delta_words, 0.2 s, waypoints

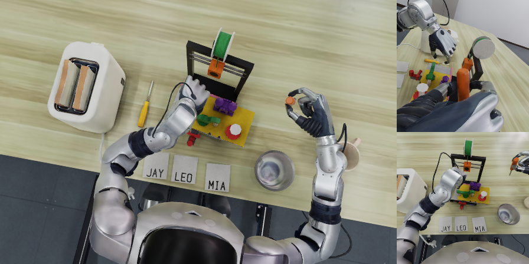R 215 552 169, -86 25 44, 34 -35 87, 16, tips -6 81 132, -3 111 131, -11 81 86, -26 81 86, -39 85 77. L 0 667 196, -13 99 -1, 54 8 84, 35, tips 1 72 135, 0 122 135, 12 82 88, 27 82 88, 40 86 80. Camera 819, 2 98 17, 100 -2 0

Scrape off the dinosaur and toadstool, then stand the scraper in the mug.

R right 89 down 9 near 16 cw 18 tipleft 11 close 16t500500500i500500500 L right 0 tipaway 0 close 2t500500500i500500500
